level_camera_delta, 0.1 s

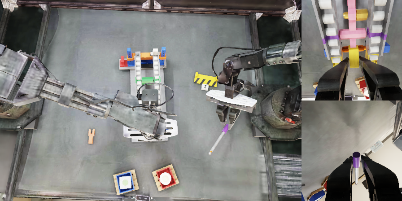R 262 718 134, 10 71 -70, 73 -53 -43, 12. L 7 709 103, 0 100 6, 100 0 4, 16. Camera 784, 1 96 29, 100 -1 0

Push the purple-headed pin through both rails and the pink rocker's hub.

R489499506496521490488 L500500500500500500484
